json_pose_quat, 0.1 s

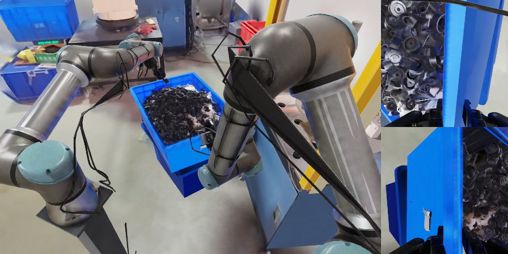R 487 66 564, 47 52 -71, 48 53 70, 30. L 837 453 570, -5 -67 -74, 52 62 -59, 29. Camera -193 -134 1236, 69 29 -66, 38 -92 0
{"right": {"position": [0.487, 0.066, 0.564], "rotation": [0.134, 0.331, 0.864, 0.355], "gripper": 0.030}, "left": {"position": [0.837, 0.453, 0.570], "rotation": [0.075, 0.258, 0.897, -0.352], "gripper": 0.029}}

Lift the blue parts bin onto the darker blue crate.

{"right": {"position": [0.493, 0.068, 0.573], "rotation": [0.137, 0.330, 0.859, 0.368], "gripper": 0.000}, "left": {"position": [0.841, 0.447, 0.576], "rotation": [0.080, 0.259, 0.895, -0.355], "gripper": 0.000}}
